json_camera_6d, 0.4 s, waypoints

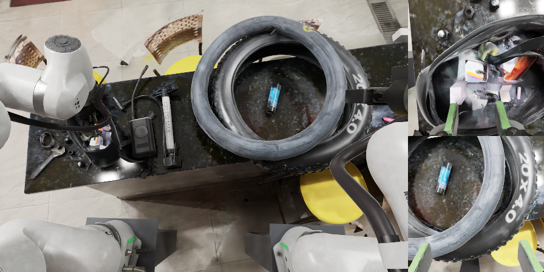R 368 -89 581, 4 -15 99, 100 -1 -4, 91. L -361 -31 845, -18 49 85, -17 -87 46, 44. Camera 923, -2 -32 -95
{"right": {"position": [0.368, -0.089, 0.581], "rotation": [-0.011, -0.989, -0.150, 0.999, -0.005, -0.039], "gripper": 0.091}, "left": {"position": [-0.361, -0.031, 0.845], "rotation": [-0.967, 0.061, -0.245, -0.173, -0.869, 0.463], "gripper": 0.044}}

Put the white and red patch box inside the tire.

{"right": {"position": [0.368, -0.089, 0.580], "rotation": [-0.011, -0.989, -0.150, 0.999, -0.005, -0.039], "gripper": 0.091}, "left": {"position": [-0.386, 0.018, 0.931], "rotation": [-0.967, 0.055, -0.247, -0.168, -0.869, 0.466], "gripper": 0.044}}
